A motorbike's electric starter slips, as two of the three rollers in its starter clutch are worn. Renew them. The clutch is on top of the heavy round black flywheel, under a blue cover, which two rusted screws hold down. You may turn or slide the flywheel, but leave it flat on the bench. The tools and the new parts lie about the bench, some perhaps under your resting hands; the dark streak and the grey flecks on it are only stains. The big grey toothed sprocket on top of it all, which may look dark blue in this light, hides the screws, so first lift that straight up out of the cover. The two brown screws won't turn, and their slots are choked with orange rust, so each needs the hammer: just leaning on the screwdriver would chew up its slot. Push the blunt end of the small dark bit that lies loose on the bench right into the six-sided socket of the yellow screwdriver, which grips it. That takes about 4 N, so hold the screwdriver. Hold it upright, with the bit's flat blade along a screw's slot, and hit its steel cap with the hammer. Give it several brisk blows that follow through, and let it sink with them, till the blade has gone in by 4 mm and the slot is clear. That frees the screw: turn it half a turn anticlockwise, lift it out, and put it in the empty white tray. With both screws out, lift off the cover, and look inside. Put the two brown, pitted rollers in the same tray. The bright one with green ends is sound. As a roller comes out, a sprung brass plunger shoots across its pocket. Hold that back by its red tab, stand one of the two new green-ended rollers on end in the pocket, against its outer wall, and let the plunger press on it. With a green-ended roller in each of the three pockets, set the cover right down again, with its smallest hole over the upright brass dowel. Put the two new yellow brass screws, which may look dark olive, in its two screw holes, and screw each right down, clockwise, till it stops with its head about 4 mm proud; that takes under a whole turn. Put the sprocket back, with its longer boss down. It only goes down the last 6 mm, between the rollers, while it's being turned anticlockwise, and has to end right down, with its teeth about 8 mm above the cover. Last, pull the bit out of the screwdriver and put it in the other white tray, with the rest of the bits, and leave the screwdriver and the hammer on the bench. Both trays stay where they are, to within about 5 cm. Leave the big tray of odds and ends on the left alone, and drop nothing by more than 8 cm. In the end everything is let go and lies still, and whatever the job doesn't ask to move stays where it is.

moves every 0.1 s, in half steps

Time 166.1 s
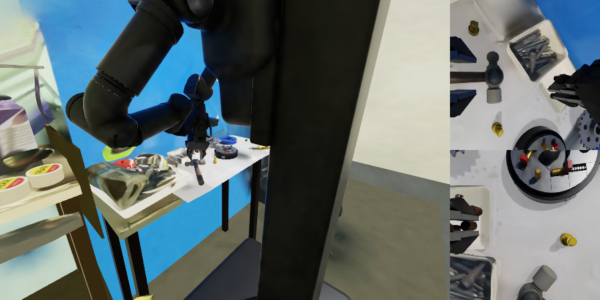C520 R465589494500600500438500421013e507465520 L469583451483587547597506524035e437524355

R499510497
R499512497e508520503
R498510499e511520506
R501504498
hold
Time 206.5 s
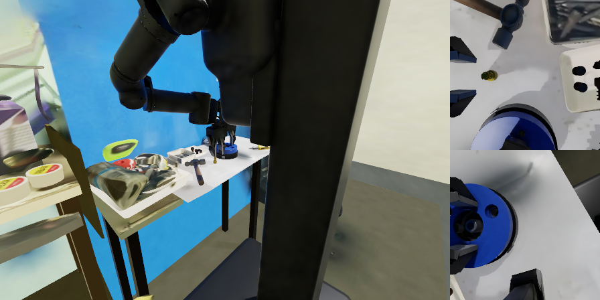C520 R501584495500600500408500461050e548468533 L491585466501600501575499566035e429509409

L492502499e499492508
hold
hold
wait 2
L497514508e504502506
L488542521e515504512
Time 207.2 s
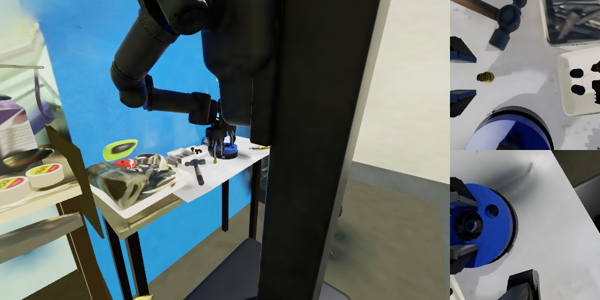C520 R501584495500600500408500461050e548468533 L490588467500600501575499566035e429509411

L485550524e517506513
L490528511e511504506
L499508502
hold
hold
hold
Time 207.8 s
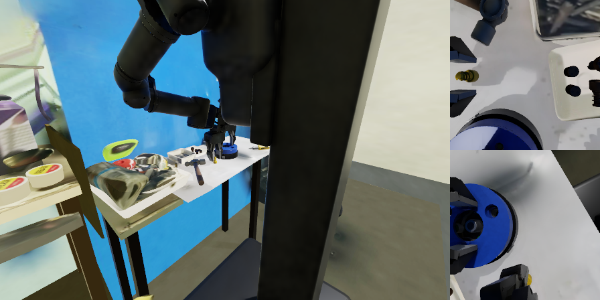C520 R501584495500600500408500461050e548468533 L488592469500600500575500566035e431509412

R500500500500500500514 L500502500498500499465
R500500500500500500513 L500500500498500499465
R500500500500500500511 L499500502500500500477
L499500502500500500489
L500500500500500500488
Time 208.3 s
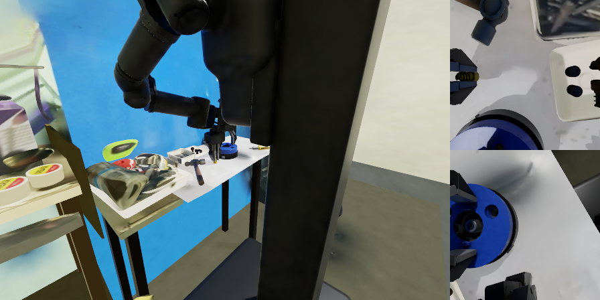C520 R501584495500600500408500461061e548468533 L488593469500600499575500566012e431509412

L500500500500500500488
hold
R498488499 L500496500
R498476499497500501500 L500494500
R498470499497500503500 L499492502
R500468500 L497492501
R501470498497500503500 L497490501
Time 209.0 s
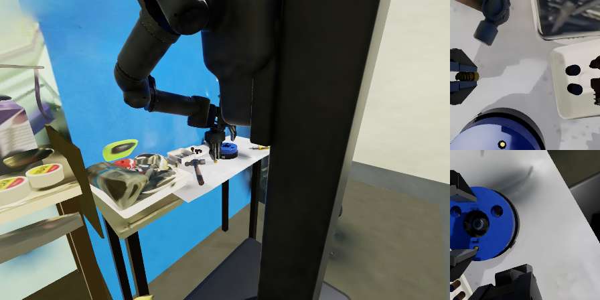C520 R501579495498600499408498461061e552465533 L489592469500600499575500566012e431509412

R498472499 L497492501
R500482500496502505500 L497482503
R499488497493500506500 L495474502
R501494498492500505500 L496468505503500499490
R499494502491500507500 L497468503e483476506
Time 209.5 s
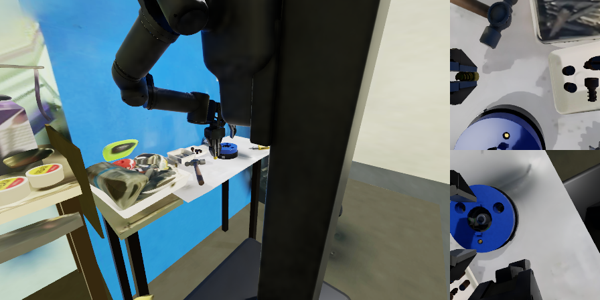C520 R500574494492599492409490461061e558462533 L489586469501600499575500566012e429507412

R501494503493502506500 L495468502e482474508
R499494502493502506500 L494470504
R499494497491500507500 L497470501503500499490
R501496503496500505500 L497480503
R497490501487502512500 L496480505512498490490e472482483
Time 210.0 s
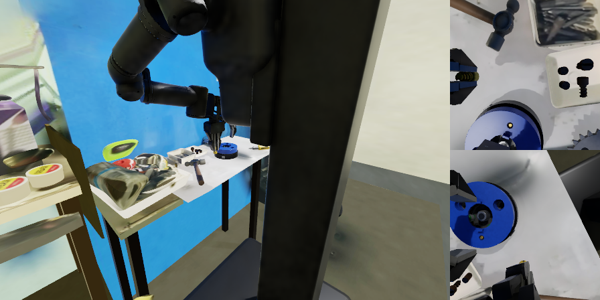C520 R499572493485598485410481462061e565462532 L489580470503600503575496566012e425503412

R492480493477502521500 L495474507523496479490e456482458
R492478499475502523500 L487472506524498475490
R490478498474500525500 L489472507525498473490
R491478501474502525500 L490470509527498474490
R494480500474502525500 L491472507527498474490
